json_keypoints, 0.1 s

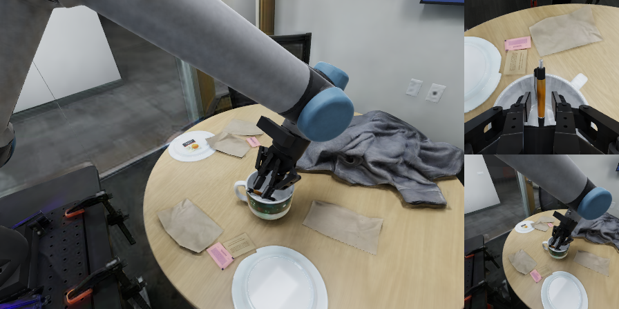R 559 -100 88, -57 2 -82, 3 100 0, 28. Camera 316 -423 524, 35 69 -63, 86 -51 -8
{"arm": {"points": [626.7, -102.6, 186.7, 557.9, -123.6, 87.8, 559.5, -76.1, 88.0]}}

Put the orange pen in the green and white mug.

{"arm": {"points": [631.3, -102.4, 196.9, 563.4, -123.9, 97.4, 565.0, -76.2, 97.4]}}
